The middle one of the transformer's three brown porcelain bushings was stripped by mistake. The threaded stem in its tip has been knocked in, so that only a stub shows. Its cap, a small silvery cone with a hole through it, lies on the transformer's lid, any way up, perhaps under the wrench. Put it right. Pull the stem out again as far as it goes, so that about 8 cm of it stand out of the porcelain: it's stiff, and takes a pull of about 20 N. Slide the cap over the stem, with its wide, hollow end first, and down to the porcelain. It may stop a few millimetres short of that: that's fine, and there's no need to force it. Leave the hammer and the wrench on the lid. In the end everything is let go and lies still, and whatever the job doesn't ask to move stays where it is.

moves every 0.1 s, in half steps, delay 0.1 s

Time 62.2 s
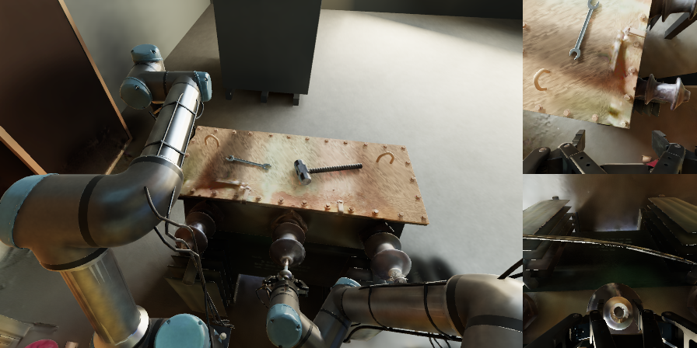C549 R528722334510578562401500516042 L430662436500600500503500400088

R501506510
R501506510
R501506510
R501506508
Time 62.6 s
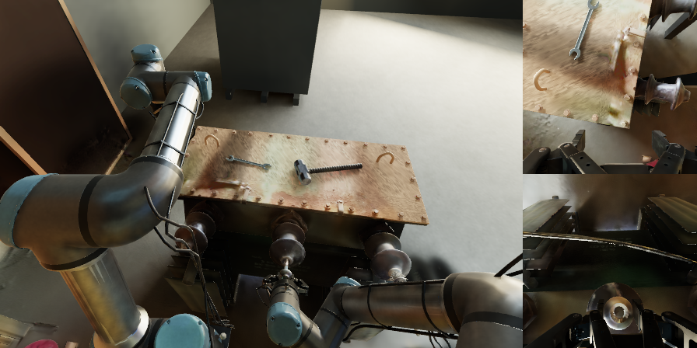C549 R529722335510578562401500516042 L430662436500600500503500400088

R500504506
R500504504
hold
hold
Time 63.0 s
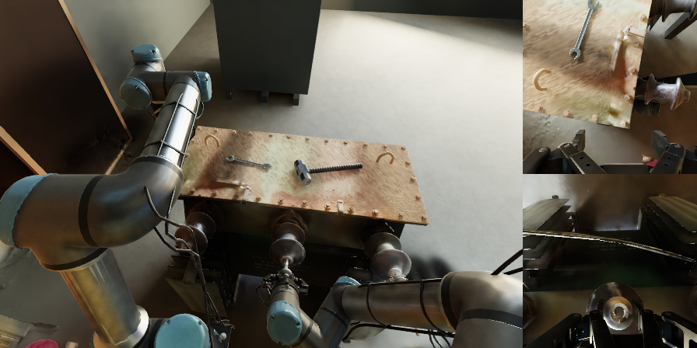C549 R529723335510578562401500516042 L430662436500600500503500400088

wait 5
R501504510
R503508520
R504514528
R506516532
R506516534
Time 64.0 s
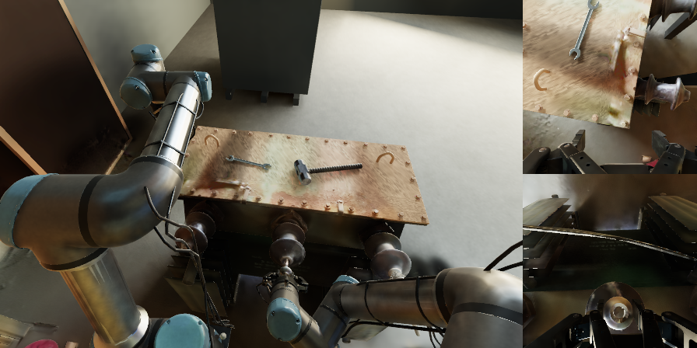C549 R529724337510578562401500516042 L430662436500600500503500400088

R506516532
R504514530
R504512526
R504512524
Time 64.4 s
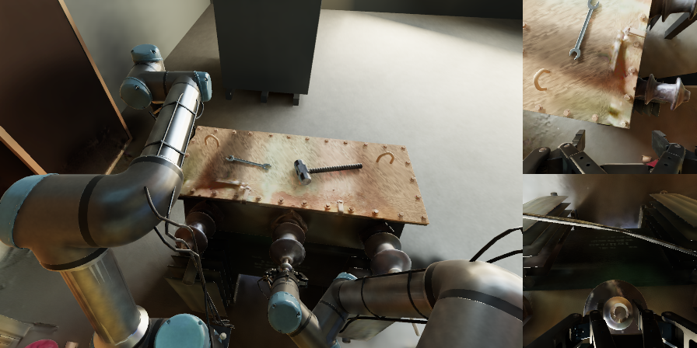C549 R530726341510578562401500516042 L430662436500600500503500400088

R505510522
R503510518
R503508516
R503508514
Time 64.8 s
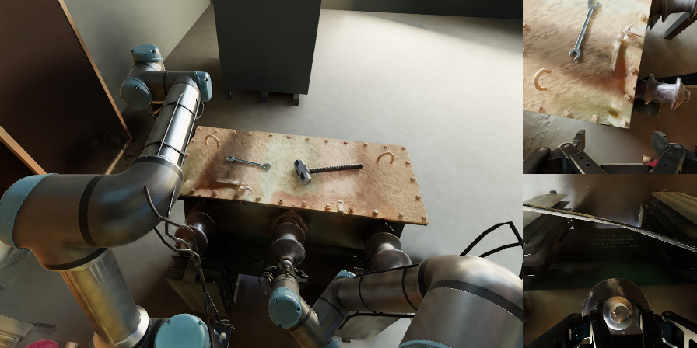C549 R530727344510578562401500516042 L430662436500600500503500400088

R503506514
R501506512
R501506512
R501504510
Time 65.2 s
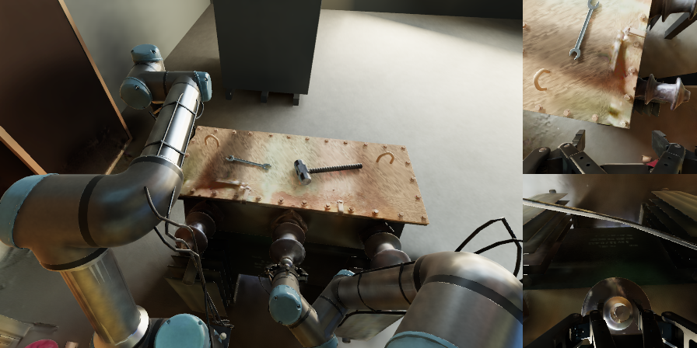C549 R530728346510578562401500516042 L430662436500600500503500400088

R501504508
R501504508
R502504506
R500502504500500500524
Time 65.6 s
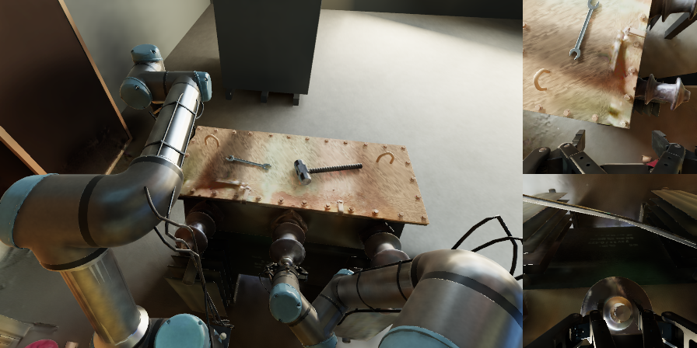C549 R530728347510578562401500516042 L430662436500600500503500400088

R500502502500500500524
R500502502500500500532
R500502500500500500532
R500500500500500500533
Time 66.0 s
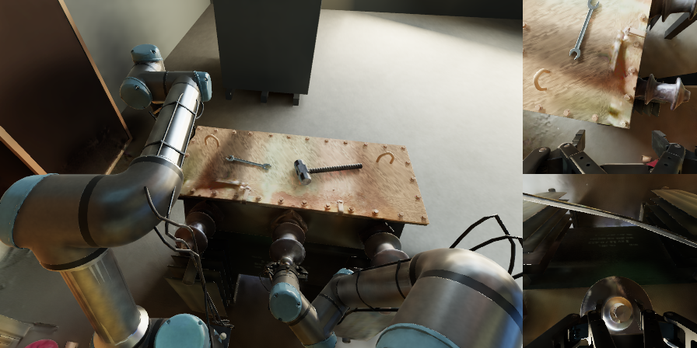C549 R530729347510578562401500516053 L430662436500600500503500400088

R500498498500500500518
R500498496500500500515
R500496494500500500514
R499496492500500500509
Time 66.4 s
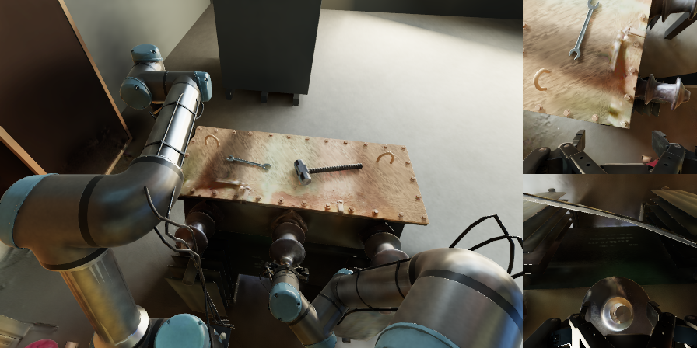C549 R530729347510578562401500516078 L430662436500600500503500400088

R499494492500500500508
R499494492
R499494492
R499494490
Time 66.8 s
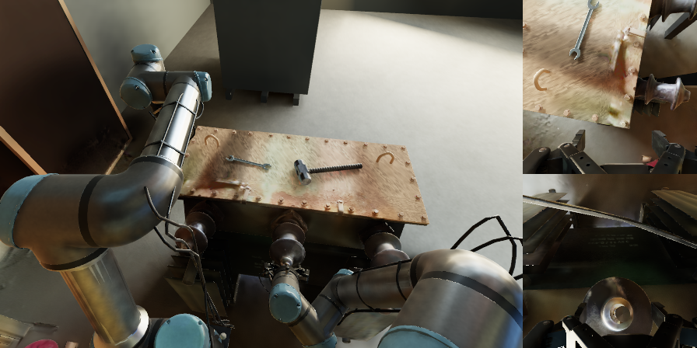C549 R530728347510578562401500516087 L430662436500600500503500400088

R501494492
R500496494
R500496496
R500498498
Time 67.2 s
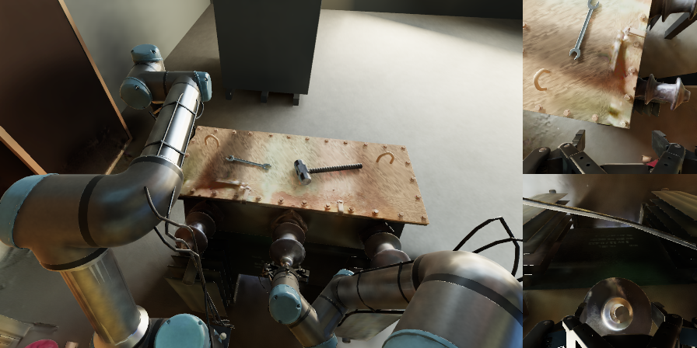C549 R530728346510578562401500516087 L430662436500600500503500400088

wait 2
R498496498498500500500
R496492498494500502500
R490484495486498501500
R486472493480498503500
R485460487472498504500
R485448479468498504500
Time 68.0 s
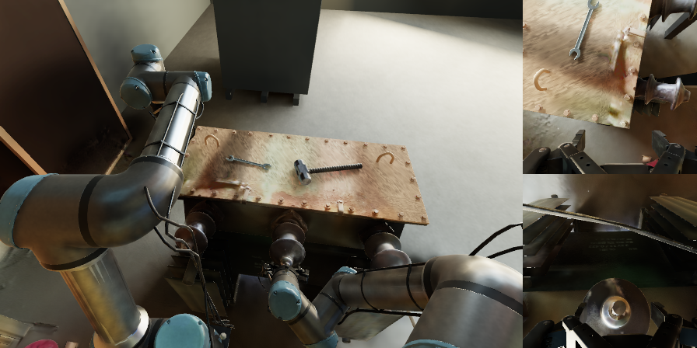C549 R529726345510581558401500516087 L430662436500600500503500400088

R488438469464500506500
R493430459462500506500
R499424454461502508500
R503426450463502508500
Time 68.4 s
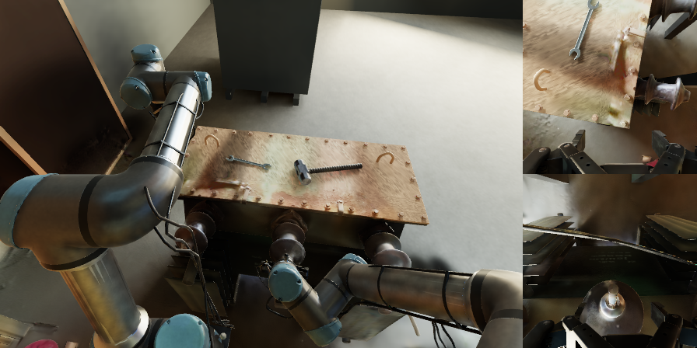C549 R528719341508589546401501515087 L430662436500600500503500400088

R505432454468502506500
R504448462476502504500
R504464474484502503500
R503478486492502501500
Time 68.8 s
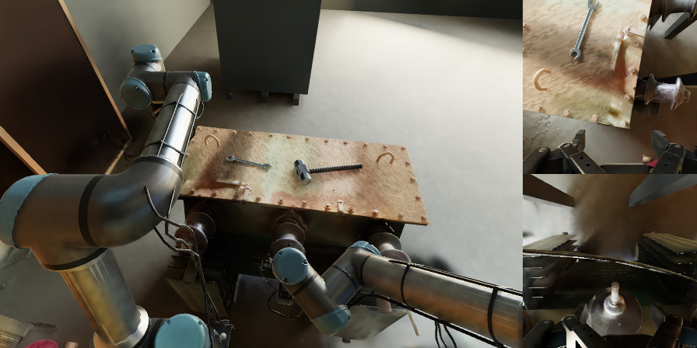C549 R528711336506594533401500516087 L430662436500600500503500400088

R500488494
R500494498
hold
hold
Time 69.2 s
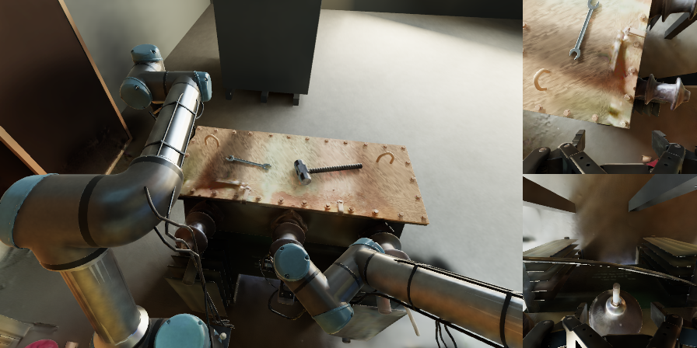C549 R529710334506595531401501516087 L430662436500600500503500400088

hold
hold
hold
hold
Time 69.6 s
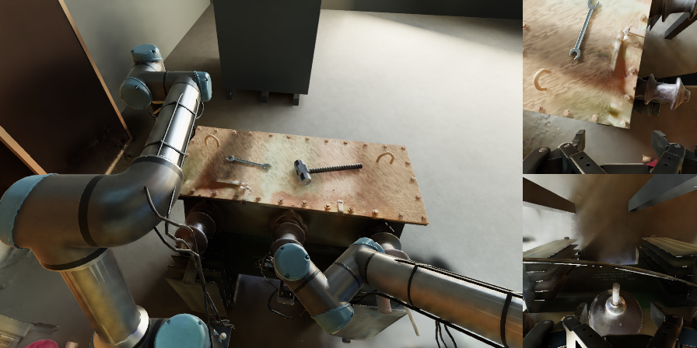C549 R528709334505595531401500516087 L430662436500600500503500400088

hold
hold
hold
hold
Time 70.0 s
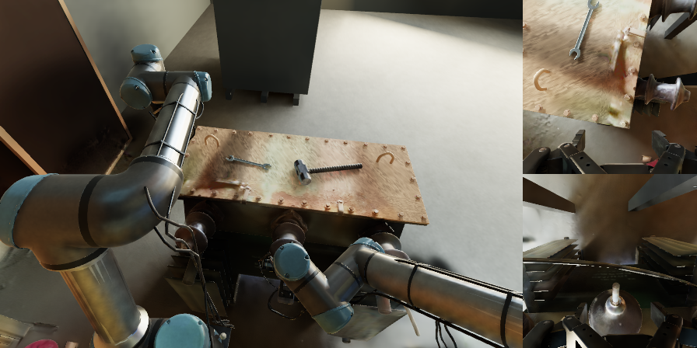C549 R528709334505595531401500516087 L430662436500600500503500400088

hold
hold
hold
hold
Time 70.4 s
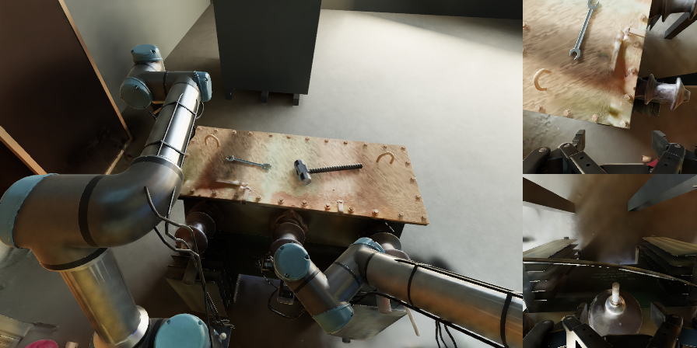C549 R528709335505595531401500516087 L430662436500600500503500400088

done
